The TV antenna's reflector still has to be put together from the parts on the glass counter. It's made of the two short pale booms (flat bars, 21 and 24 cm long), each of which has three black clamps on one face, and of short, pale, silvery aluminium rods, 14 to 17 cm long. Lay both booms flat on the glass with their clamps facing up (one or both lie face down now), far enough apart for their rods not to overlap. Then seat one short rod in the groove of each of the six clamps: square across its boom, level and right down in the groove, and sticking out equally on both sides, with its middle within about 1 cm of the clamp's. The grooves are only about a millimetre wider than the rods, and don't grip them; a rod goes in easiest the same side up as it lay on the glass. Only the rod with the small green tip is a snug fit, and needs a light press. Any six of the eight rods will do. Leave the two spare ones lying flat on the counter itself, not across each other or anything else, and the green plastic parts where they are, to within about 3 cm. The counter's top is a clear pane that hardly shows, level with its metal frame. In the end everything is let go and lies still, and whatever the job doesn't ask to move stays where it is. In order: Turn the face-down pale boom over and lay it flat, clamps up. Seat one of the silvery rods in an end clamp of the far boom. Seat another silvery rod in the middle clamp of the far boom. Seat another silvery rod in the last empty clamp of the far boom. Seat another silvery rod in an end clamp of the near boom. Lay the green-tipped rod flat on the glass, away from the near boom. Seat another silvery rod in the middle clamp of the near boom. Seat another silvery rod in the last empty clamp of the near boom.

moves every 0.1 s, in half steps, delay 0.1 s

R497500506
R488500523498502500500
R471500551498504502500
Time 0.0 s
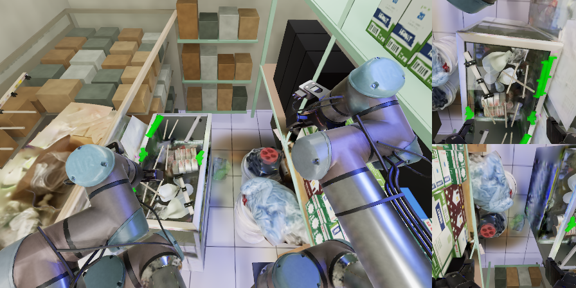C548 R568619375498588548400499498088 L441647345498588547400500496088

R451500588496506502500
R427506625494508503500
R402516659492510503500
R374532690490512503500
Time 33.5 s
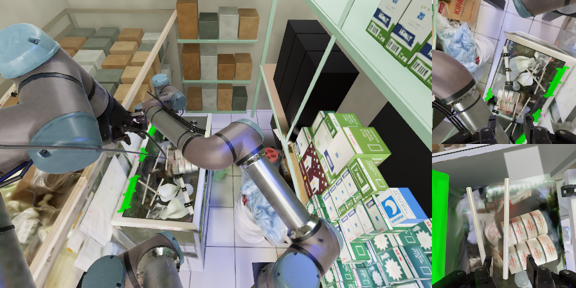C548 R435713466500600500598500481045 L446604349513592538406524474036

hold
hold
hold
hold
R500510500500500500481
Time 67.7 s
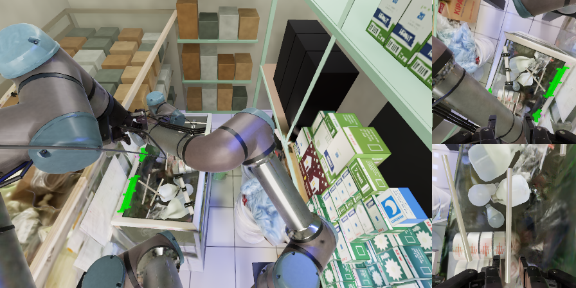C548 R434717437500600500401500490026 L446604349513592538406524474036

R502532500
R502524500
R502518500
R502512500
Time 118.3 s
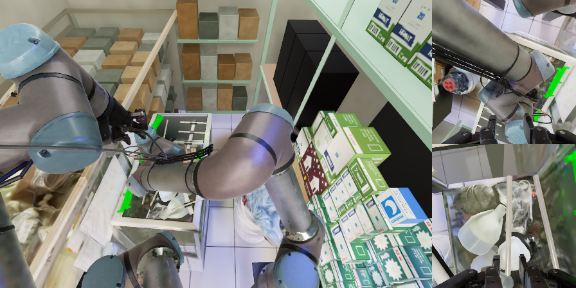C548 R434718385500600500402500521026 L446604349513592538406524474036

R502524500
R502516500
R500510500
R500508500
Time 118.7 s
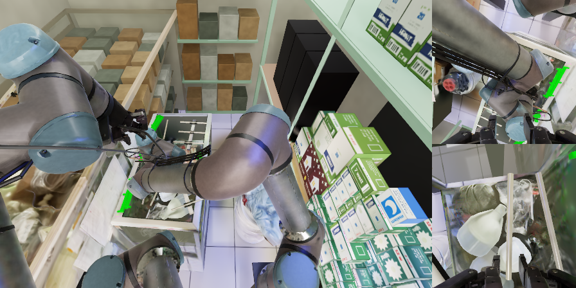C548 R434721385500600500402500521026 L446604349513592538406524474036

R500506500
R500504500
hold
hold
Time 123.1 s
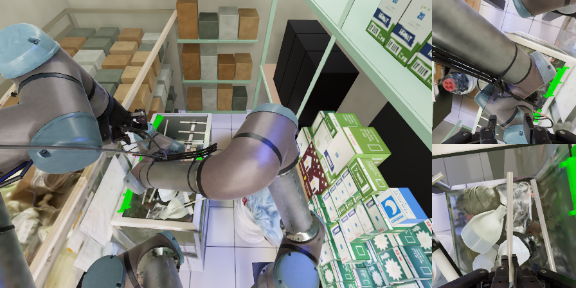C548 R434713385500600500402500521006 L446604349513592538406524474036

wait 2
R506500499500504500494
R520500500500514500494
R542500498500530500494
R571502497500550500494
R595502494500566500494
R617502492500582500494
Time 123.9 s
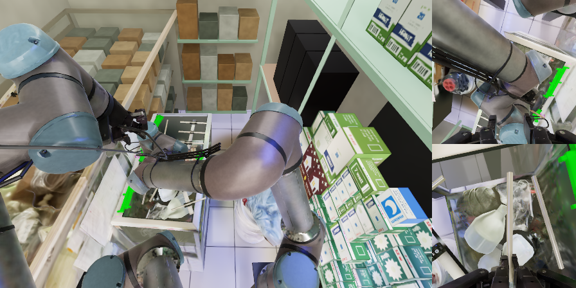C548 R440713385500600500406500535006 L446604349513592538406524474036

R634504487500592500494
R643506482500598500494
R645506478500600500494
R639508476500596500494
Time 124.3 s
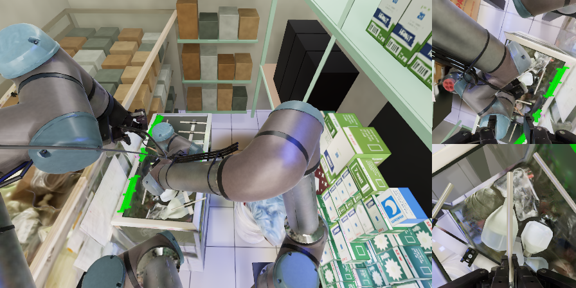C548 R456713384500600500426500567006 L446604349513592538406524474036

R627508475500588500494
R607508477500574500494
R582508482500556500494
R554506487500536500494
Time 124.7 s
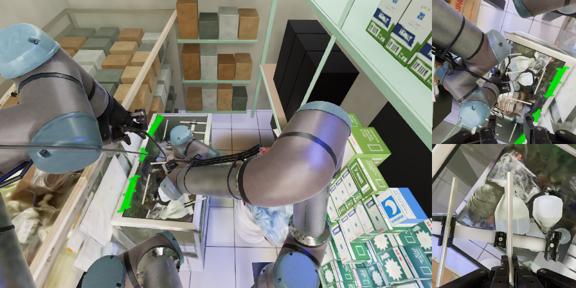C548 R470714381500600500454500589006 L446604349513592538406524474036

R533504491500520500494
R519504496500510500494
R510502497
R506502499
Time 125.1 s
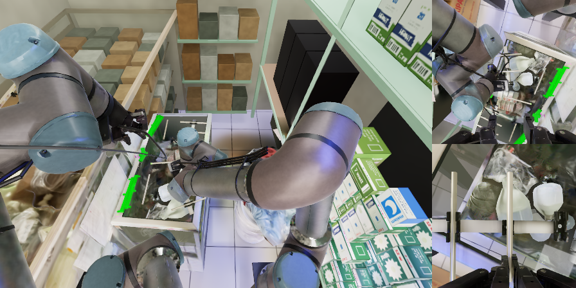C548 R473714380499600500462500592006 L446604349513592538406524474036

R504502498
hold
hold
hold
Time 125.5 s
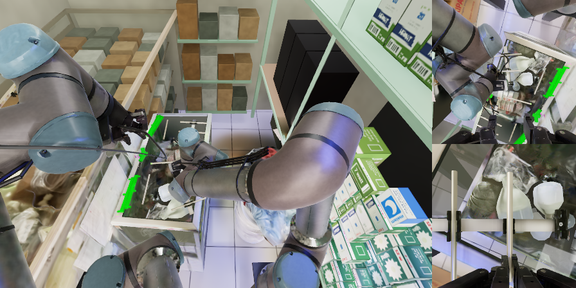C548 R474714380500600500462500593006 L446604349513592538406524474036

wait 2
R500502500
R500504500
R500506500
R500508500
R502508500
R502510500
R502510500
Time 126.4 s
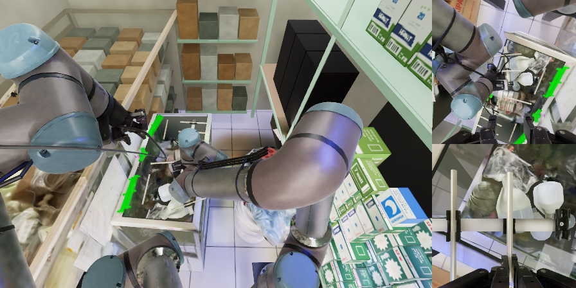C548 R474715380499600500462500593006 L446604349513592538406524474036

R502510500
R500510500
R500510500
R500510500
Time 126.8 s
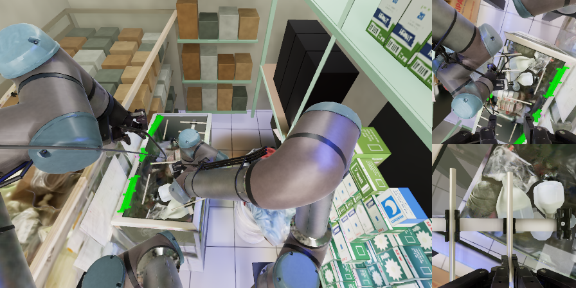C548 R474716380499600500462500593006 L446604349513592538406524474036

R500510500
R500508500
R500506500
R500506500
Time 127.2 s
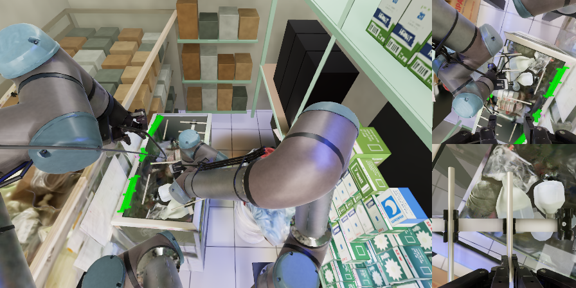C548 R474717380499600500462500593006 L446604349513592538406524474036

R500504498
hold
hold
hold
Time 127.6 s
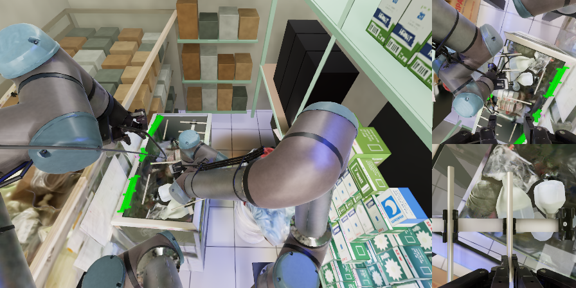C548 R474717380500600500462500592006 L446604349513592538406524474036

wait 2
R500502500
R500504500
R500506500
R500506500
R500504500
hold
R500502500500500500530
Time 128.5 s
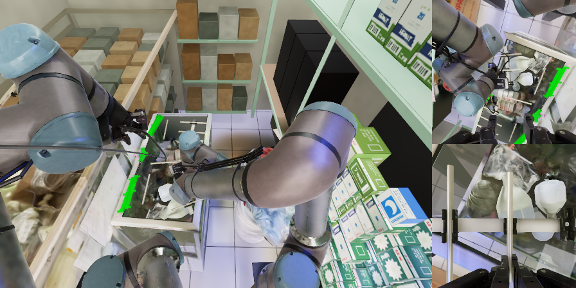C548 R474718380500600500462500592006 L446604349513592538406524474036

R500502500500500500530
R500502500500500500530
R500500500500500500530
R500500500500500500517
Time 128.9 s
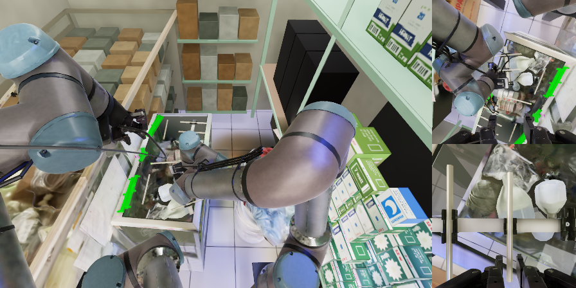C548 R474718380500600500462500592035 L446604349513592538406524474036

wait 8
R500496500
R500494500
R502482502
R502472502
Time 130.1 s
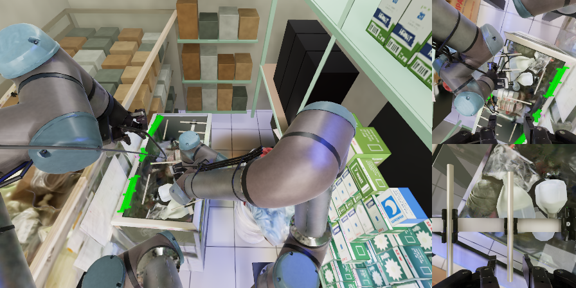C548 R474718380500600500462500592036 L446604349513592538406524474036

R504462504
R506456505
R506464505
R504474504
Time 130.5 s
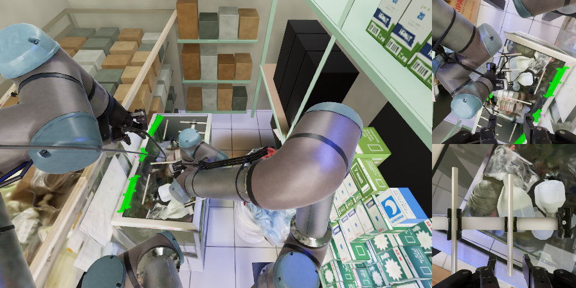C548 R475714380500600500462500592036 L446604349513592538406524474036

R502484504
R500490504
R500494504
hold
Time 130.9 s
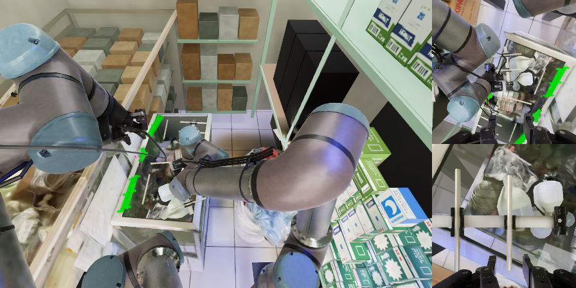C548 R475712380500600500462500592036 L446604349513592538406524474036

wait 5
R500504498
R500504498
hold
hold
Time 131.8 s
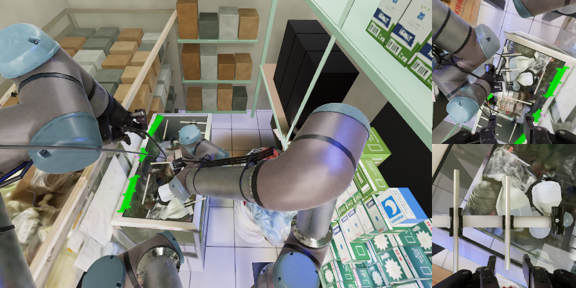C548 R475712381499600500462500592036 L446604349513592538406524474036

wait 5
R496498502500498500500
R479498508500488500500
R458496514500476500500
R429494523500458500500
